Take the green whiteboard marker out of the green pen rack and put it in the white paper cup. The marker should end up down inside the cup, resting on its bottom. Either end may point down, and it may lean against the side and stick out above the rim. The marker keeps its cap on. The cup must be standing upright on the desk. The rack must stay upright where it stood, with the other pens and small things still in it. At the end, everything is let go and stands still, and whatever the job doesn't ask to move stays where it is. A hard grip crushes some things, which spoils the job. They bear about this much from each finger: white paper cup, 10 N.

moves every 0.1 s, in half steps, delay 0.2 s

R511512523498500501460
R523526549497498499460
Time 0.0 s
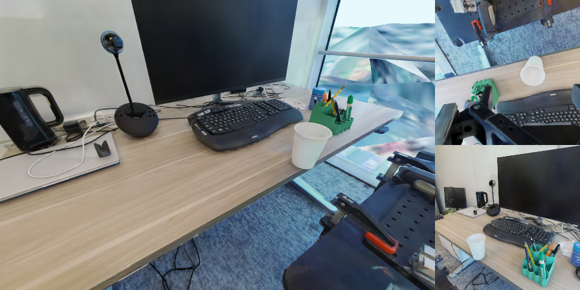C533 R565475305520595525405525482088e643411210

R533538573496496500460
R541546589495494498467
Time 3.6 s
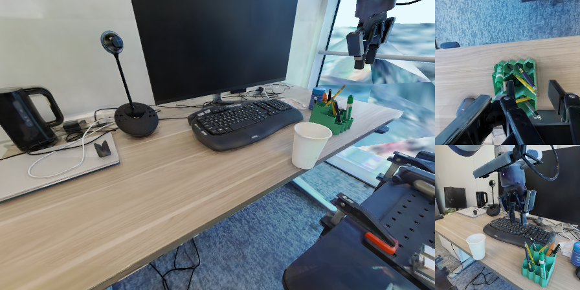C533 R604524387524597503413523457042e625407284

R527542552
R523536543
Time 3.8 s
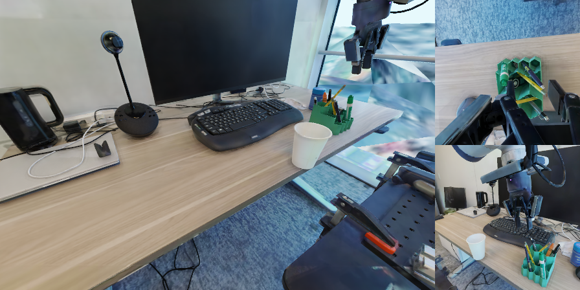C533 R607528391525597502413523456042e625410288

R521532537
R521526531
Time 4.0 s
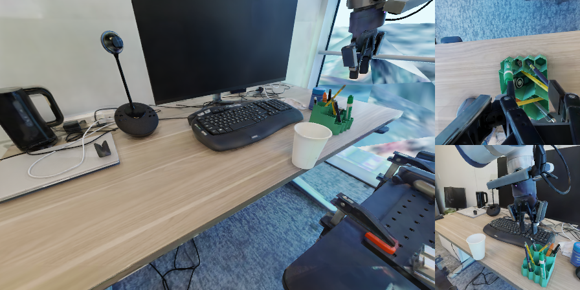C533 R608532394525597502413523456042e625412292

R520522529
R516512524
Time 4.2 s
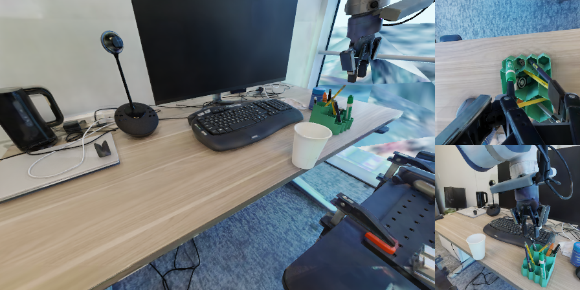C533 R609534395525597502413523456042e625413294

R514510520
R513508516
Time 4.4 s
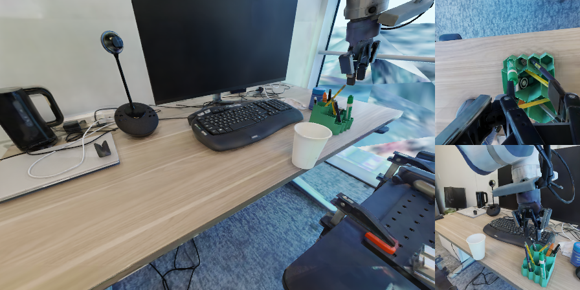C533 R610536397525597501413523456042e625414296

R515510516
R517512515
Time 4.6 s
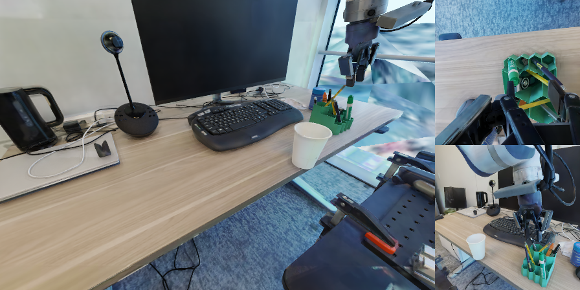C533 R610538398525597501413523456042e625415297

R517512515
R514506514
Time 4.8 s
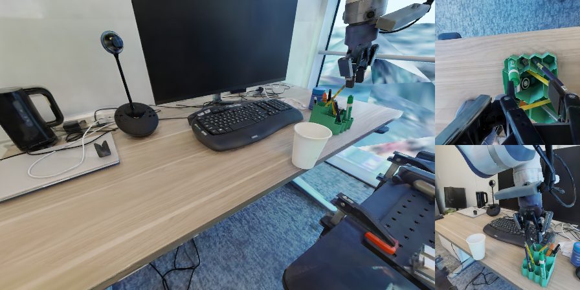C533 R611539398525597502413523455042e625415298

R511502513
R509496512
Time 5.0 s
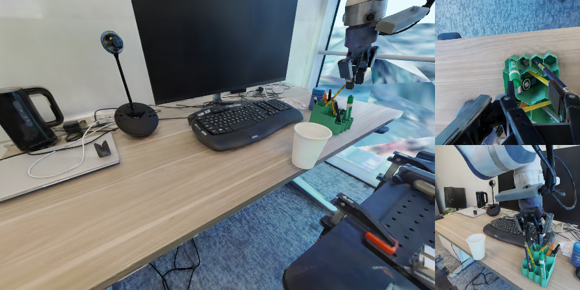C533 R611540398525597501414523455042e625416298

R509494512
R509494512
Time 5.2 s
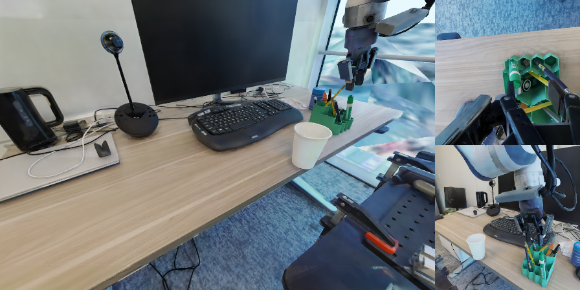C533 R611541398525597501414523455042e625416299

R509494512
R508496510
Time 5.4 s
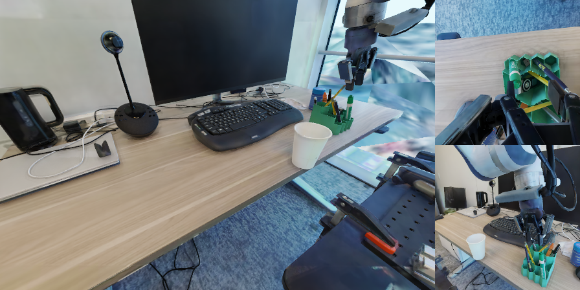C533 R611541398525597502414523455042e625416299

R507498506
R503500503
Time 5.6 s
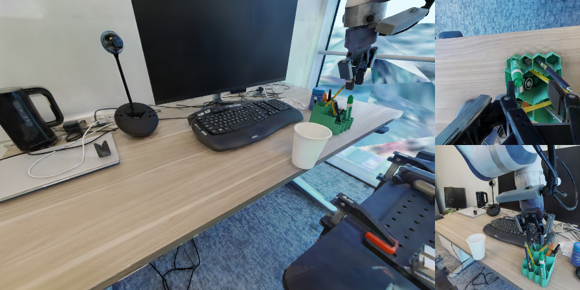C533 R612540399525597502414524455042e625416299

hold
hold
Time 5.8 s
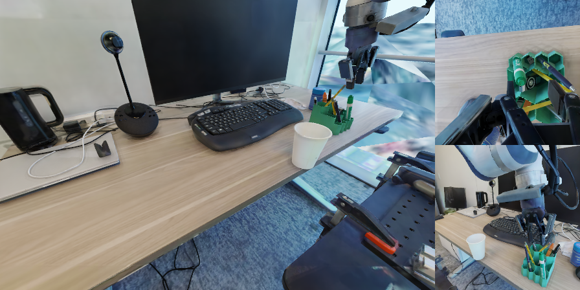C533 R612540400526597503414524455042e625416299

hold
R506520509
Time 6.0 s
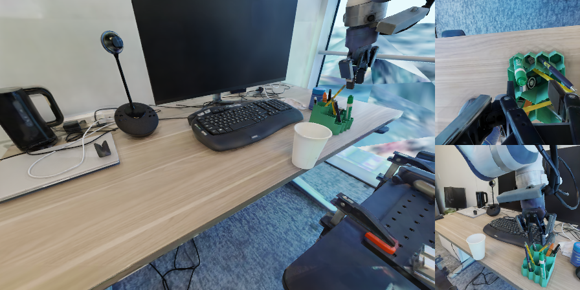C533 R613540400526597503414524455042e625416299

R511540517
R518562519
R520572518
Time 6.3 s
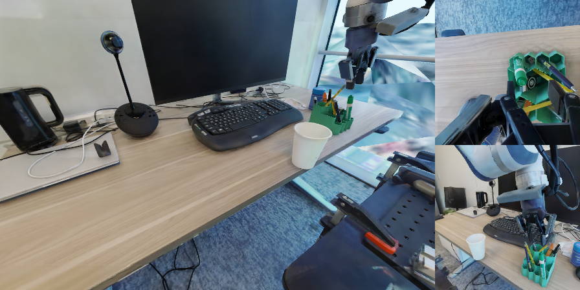C533 R613541400526597503414524454042e625417299

R516564513
R513554510
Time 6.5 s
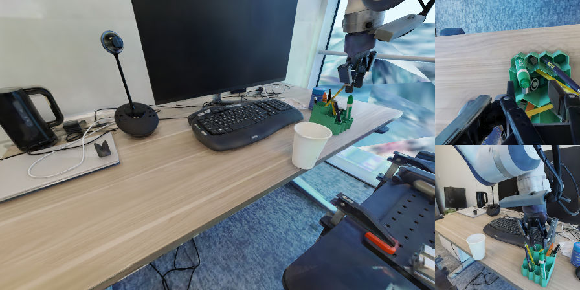C533 R614545401526597503415524454042e625418302

R509542507
R507532506
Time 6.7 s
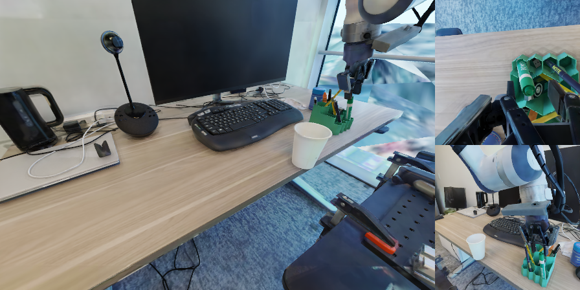C533 R616550402526597503415524454042e625421304

R506526504
R506522504
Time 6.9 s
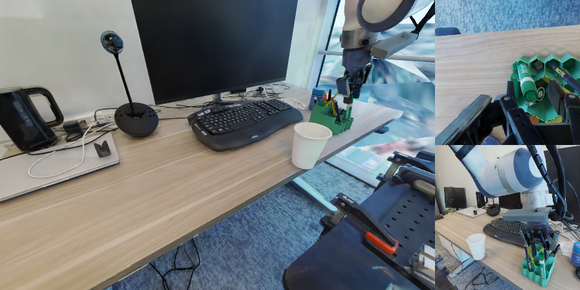C533 R617554402526597503415524453042e625423306

R503514503
R503512503
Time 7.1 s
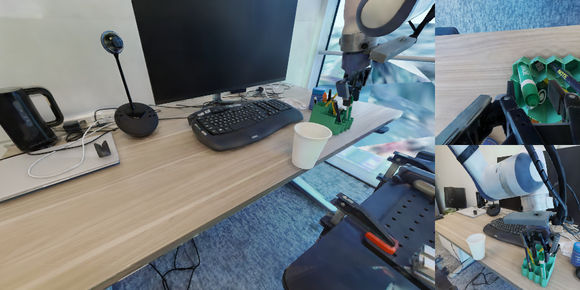C533 R617556402526597503415524453042e625423307

R503514503
R505516502
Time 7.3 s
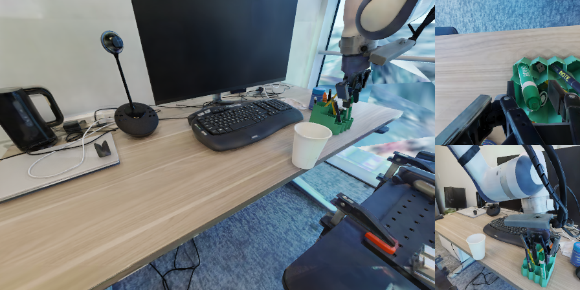C533 R617557403526597503415524453042e625424308

R505518502
R504512500
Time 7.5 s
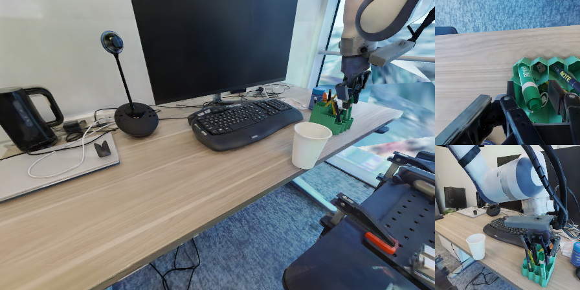C533 R618558403526597503415524453042e625425308

R503508501
hold
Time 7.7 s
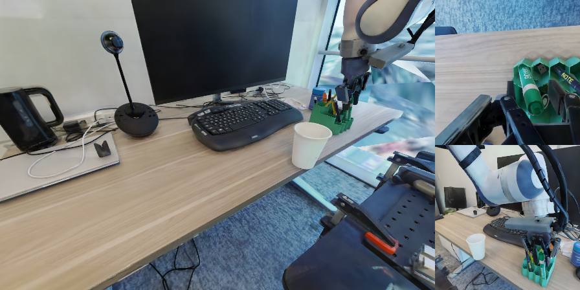C533 R618559403526597503415524453042e625425309

hold
hold
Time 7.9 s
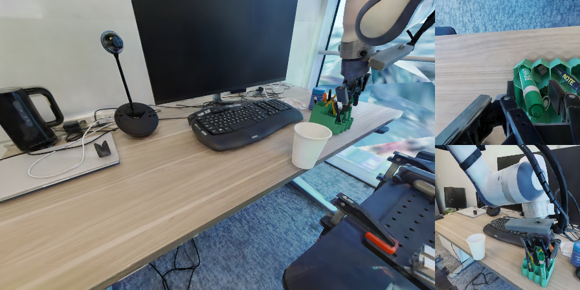C533 R618560403526597503415524453042e625426309

hold
R500498500503504501460
R500498500503504501460
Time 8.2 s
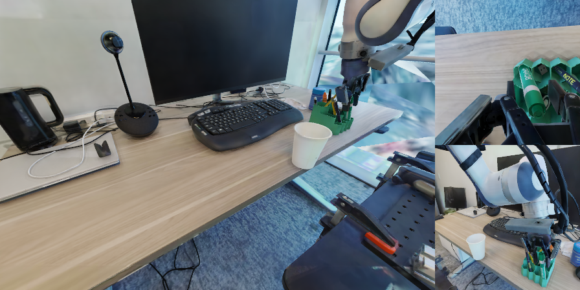C533 R618560403526597503415524453042e625426309

R499498498501502502462
R499498496500500500471
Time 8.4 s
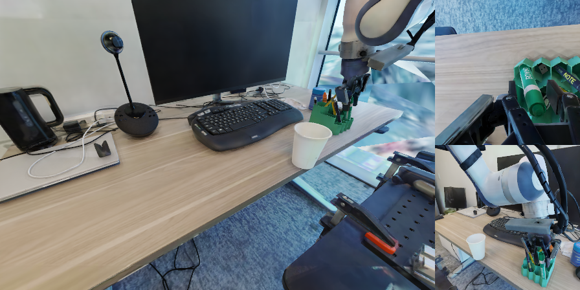C533 R618560403526597503415524454039e625426309

R499498496500500500481
R499496496500500500483
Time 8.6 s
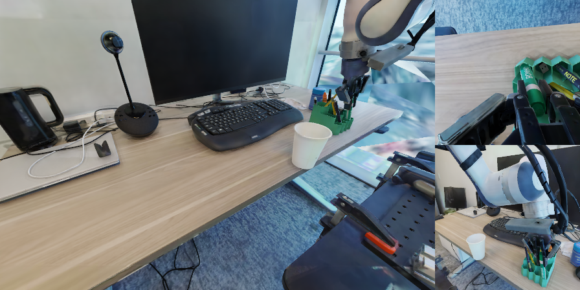C533 R618560403525597503414524454019e625426309

R495482493500500500483
R493466492500500500483
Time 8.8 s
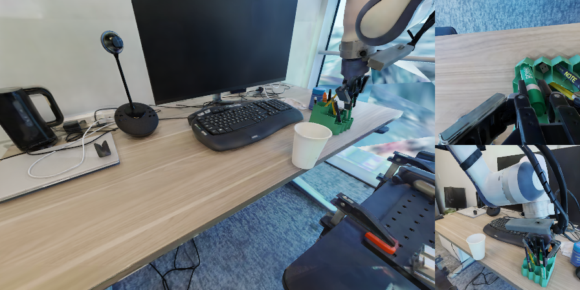C533 R618560403525597503414524455018e625426309

R490452491
R489438489
R489432483
